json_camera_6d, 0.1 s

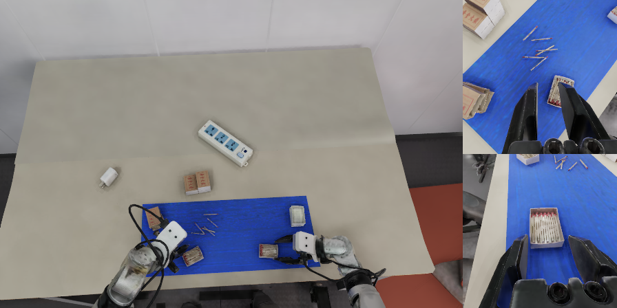R 129 265 991, -89 15 44, 7 -89 45, 42. L -122 228 926, 45 -5 89, 69 65 -31, 21. Camera 1020, 1 -44 -90
{"right": {"position": [0.129, 0.265, 0.991], "rotation": [-0.454, -0.429, -0.781, 0.074, -0.891, 0.447], "gripper": 0.042}, "left": {"position": [-0.122, 0.228, 0.926], "rotation": [0.562, -0.759, -0.328, 0.694, 0.649, -0.313], "gripper": 0.021}}

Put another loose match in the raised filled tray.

{"right": {"position": [0.127, 0.267, 0.992], "rotation": [-0.461, -0.426, -0.778, 0.065, -0.891, 0.450], "gripper": 0.038}, "left": {"position": [-0.121, 0.228, 0.925], "rotation": [0.564, -0.758, -0.328, 0.692, 0.651, -0.313], "gripper": 0.015}}
